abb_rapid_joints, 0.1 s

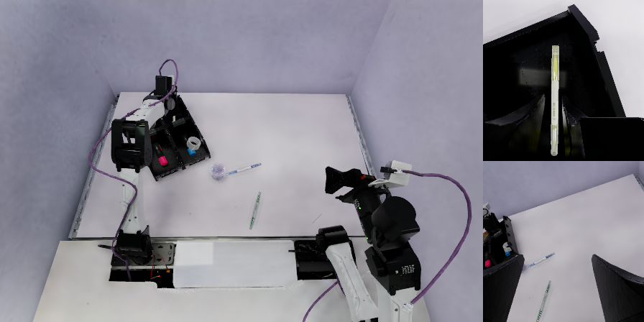R joints 9 11 55 -49 6 23, 136 -286 336, 100 4 -9, 1 -93 -38, 82. L joints -6 137 110 -19 -7 -7, 600 271 45, 68 7 -72, 10 -100 -1, 20. Camera -183 2 942, 51 -3 -86, -2 -100 2
T_ROB_R: MoveAbsJ [9.1,11.3,54.6,-48.7,5.9,23.1], vmax, fine, tool0;
T_ROB_R: g_MoveTo 82.2;
T_ROB_L: MoveAbsJ [-5.9,137.1,109.7,-19.1,-7.5,-7.4], vmax, fine, tool0;
T_ROB_L: g_MoveTo 20.4;

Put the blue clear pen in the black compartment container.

T_ROB_L: MoveAbsJ [-5.9,136.2,110.0,-19.2,-7.2,-7.6], vmax, fine, tool0;
